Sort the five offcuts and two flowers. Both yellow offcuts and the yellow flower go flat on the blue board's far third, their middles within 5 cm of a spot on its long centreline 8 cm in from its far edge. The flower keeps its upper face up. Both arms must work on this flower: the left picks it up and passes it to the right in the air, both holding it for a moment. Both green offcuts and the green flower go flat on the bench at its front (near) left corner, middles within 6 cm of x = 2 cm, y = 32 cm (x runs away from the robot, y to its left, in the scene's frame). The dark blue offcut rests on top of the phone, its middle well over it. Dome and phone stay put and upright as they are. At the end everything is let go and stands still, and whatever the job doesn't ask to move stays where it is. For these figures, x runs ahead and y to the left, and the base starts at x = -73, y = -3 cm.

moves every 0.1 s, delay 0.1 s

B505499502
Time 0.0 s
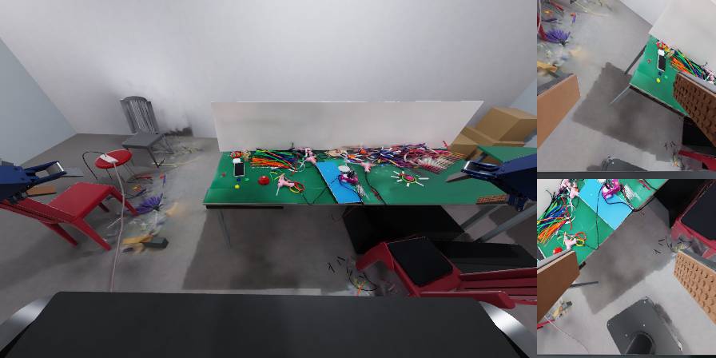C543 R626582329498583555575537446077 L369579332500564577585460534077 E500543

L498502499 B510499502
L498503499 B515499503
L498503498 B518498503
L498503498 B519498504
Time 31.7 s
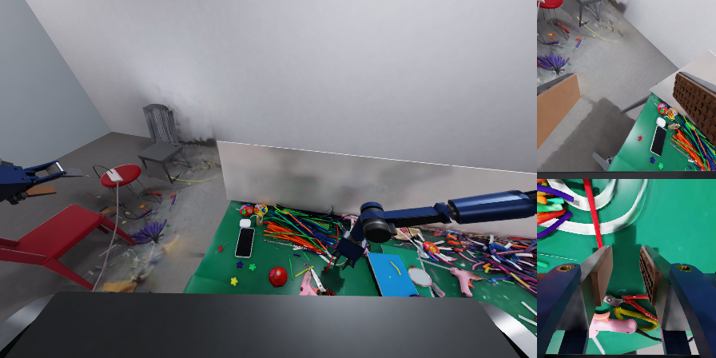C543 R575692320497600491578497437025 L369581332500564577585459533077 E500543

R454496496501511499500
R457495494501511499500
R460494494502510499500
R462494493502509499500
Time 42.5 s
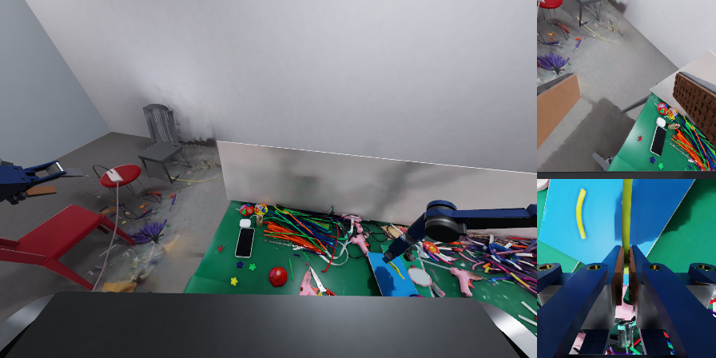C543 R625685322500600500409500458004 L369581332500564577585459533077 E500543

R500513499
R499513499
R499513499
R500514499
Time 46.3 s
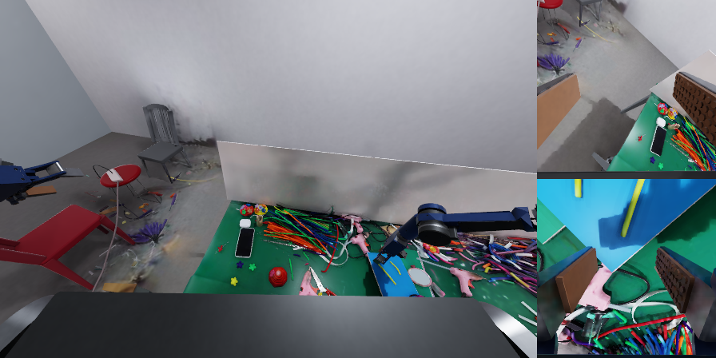C543 R619688328499600505432503427051 L369581332500564577585459533077 E500543

R484489515505473498500
R483488515505471498500
R482487515505470498500
R481486517506469497500
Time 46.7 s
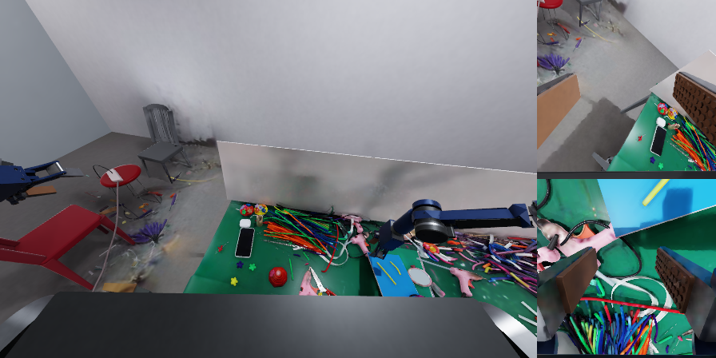C543 R613683334499599512469511405051 L369581332500564577585459533077 E500543

R481485516506469496500
R480484516506469496500
R480483516507468495500
R480483516508468494500
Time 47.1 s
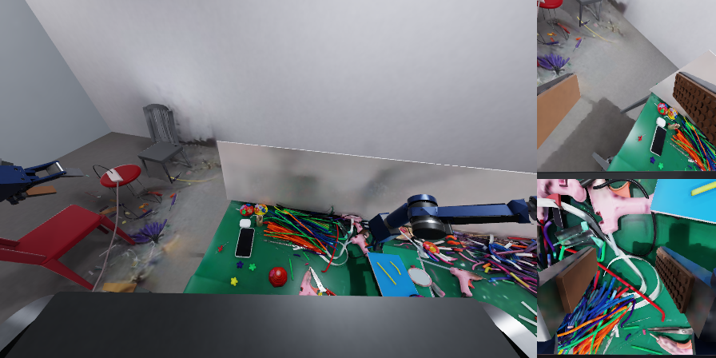C543 R604676341497598520519521404051 L369581332500564577585459533077 E500543

R480483515507469494500
R480482514507470494500
R481482514508471494500
R483483512507473493500
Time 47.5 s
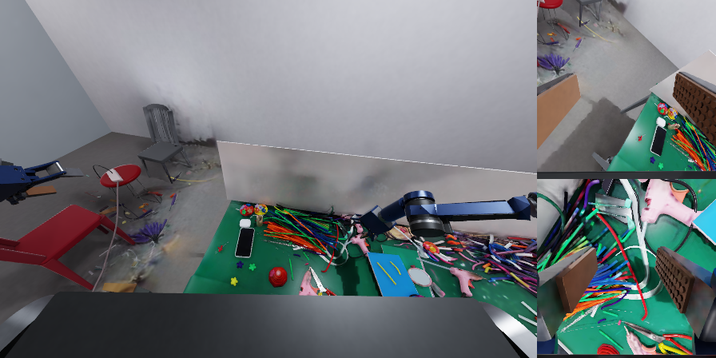C543 R596669348494595529563526427051 L369581332500564577585459533077 E500543

R483483511507475493500
R483484510507476493500
R485485509507478493500
R485486508506481494500
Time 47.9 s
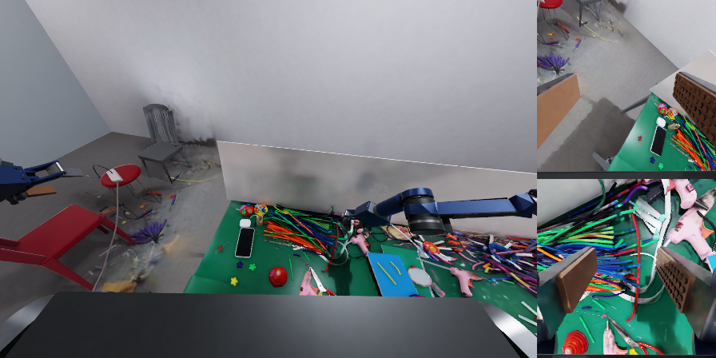C543 R589661352492593537589524460051 L369581332500564577585459533077 E500543

R488488507505483494500
R490490506505486495500
R492492504504489497500
R494494503502492497500
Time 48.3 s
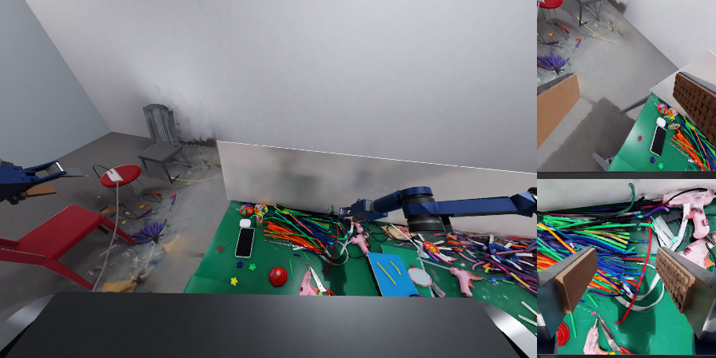C543 R584657355490590542597518485051 L369581332500564577585459533077 E500543

R497496502501496498500
R499498501
hold
hold
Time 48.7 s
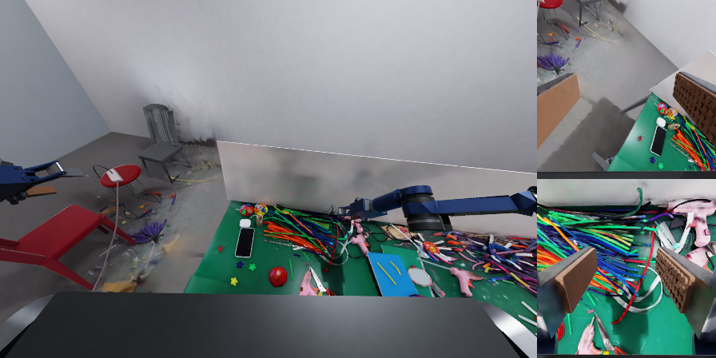C543 R583655356489590542598516491051 L369581332500564577585459533077 E500543

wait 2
B500496496
B500491492
B500486488
B499482487
B499481486
B499480485
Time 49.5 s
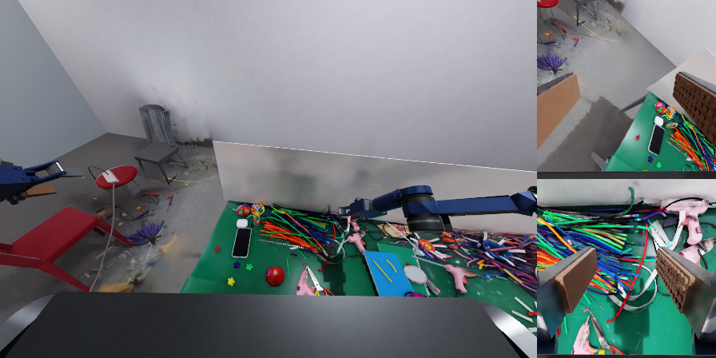C542 R582654358490590542598516490051 L368581334501564577585459533077 E500543

B499481485
B499481485
B499481485
B499481486
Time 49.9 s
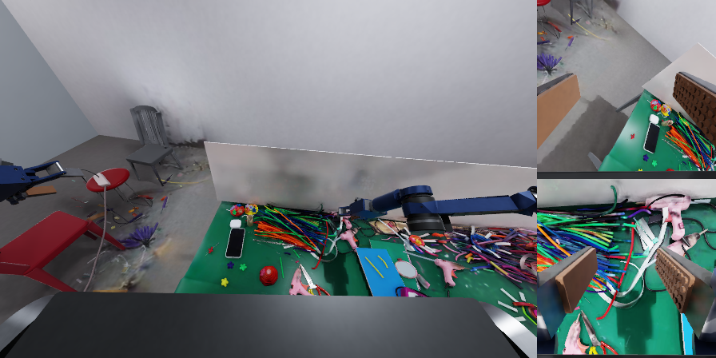C542 R583653359489590542598516491051 L370579335500564577585459533077 E500543

B500480486
B500480485
B500480485
B499481485
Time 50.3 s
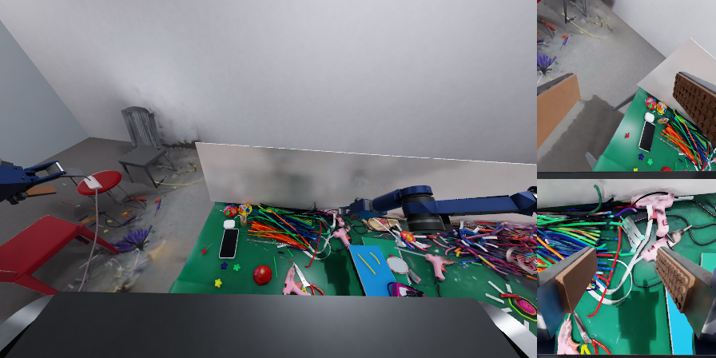C543 R584654357489590542598516492051 L370580331500564577585459534077 E500543

B499481485
B499481486
B499481485
B499481485
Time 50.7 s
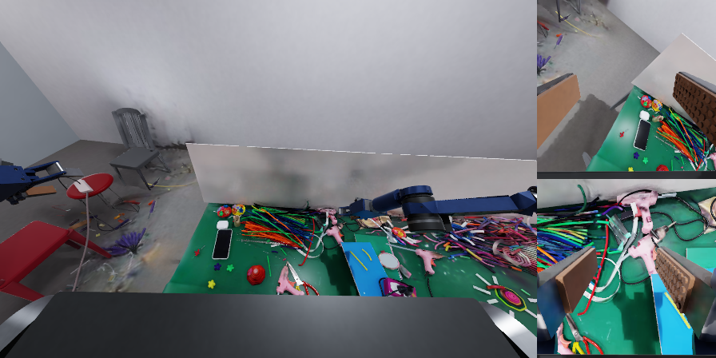C542 R585651359489590542598516491051 L372577334500564577585459533077 E500543

B499481485
B500481485
B500480485
B500480486
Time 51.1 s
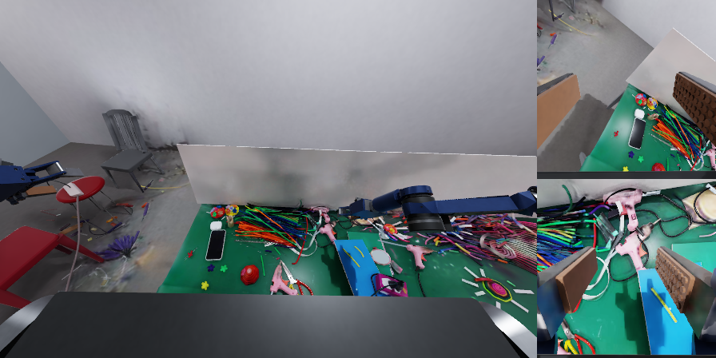C542 R585651357490590542598516491051 L372577333500564577585459533077 E500543

B499480485
B499481485
B499481485
B499481485
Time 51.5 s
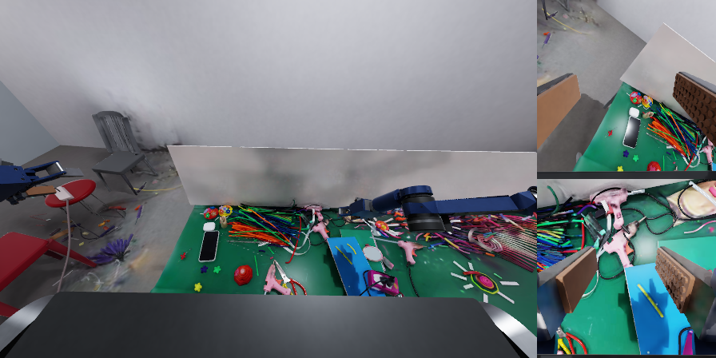C543 R582653357490590543598516490051 L368580335501564577585459532077 E500543

B499481485
B499481485
B498481486
B498481486
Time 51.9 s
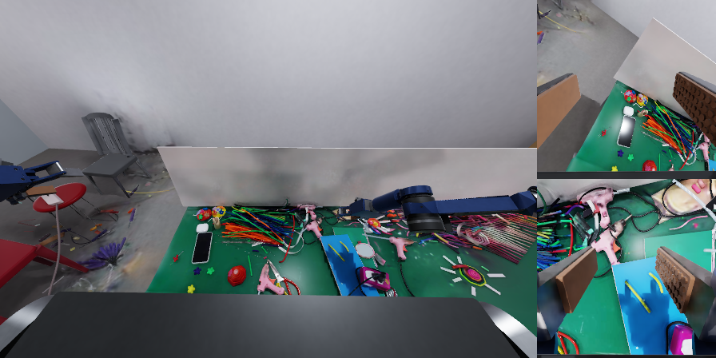C542 R584654359489590542598516491051 L371581335500564577585459533077 E500543

B498485490
B499490493
B499495496
hold
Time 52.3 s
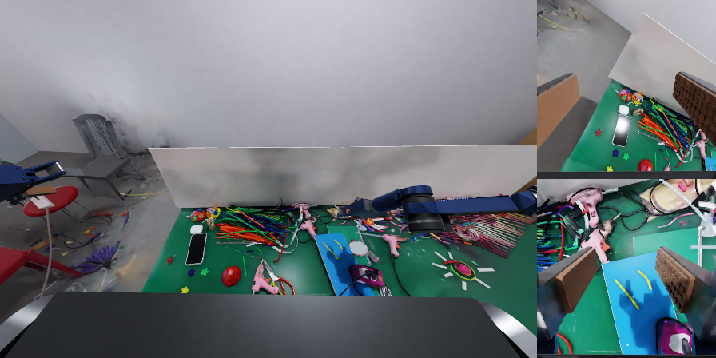C542 R583649360489590542598516491051 L369575336500564577585459533077 E500543

hold
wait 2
L497500500
L493499501499498500500
L491497503
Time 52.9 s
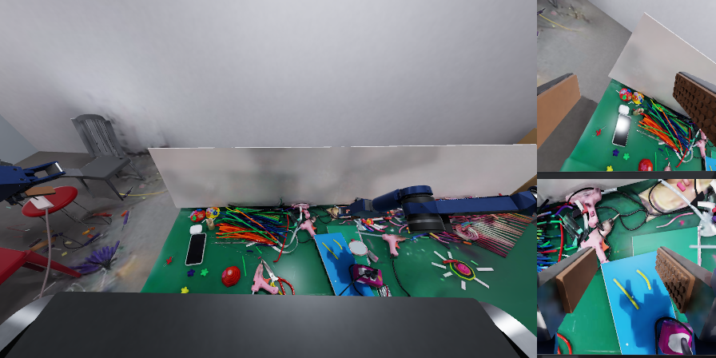C542 R583649360489590542598516491051 L368575336500564577585459534077 E500543

L488498502499498501500
L485495503499496501500
L484493505498496501500
L483492506498496501500
